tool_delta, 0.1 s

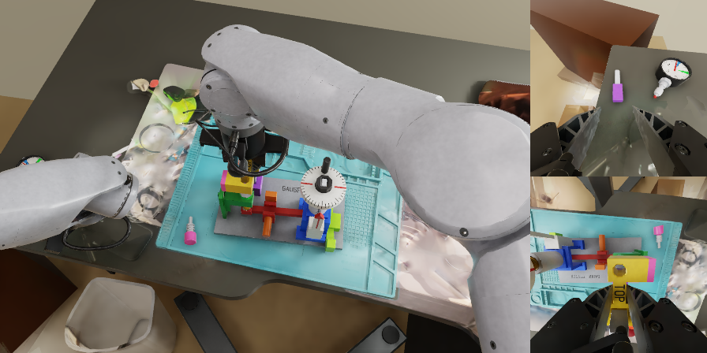R -32 646 369, 0 100 2, -99 0 14, 16. L -406 751 301, -64 76 5, 8 0 100, 47. Camera 790, 0 88 48, 100 0 0

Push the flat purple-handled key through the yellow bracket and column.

R500500500500500500484 L501500509501500501493
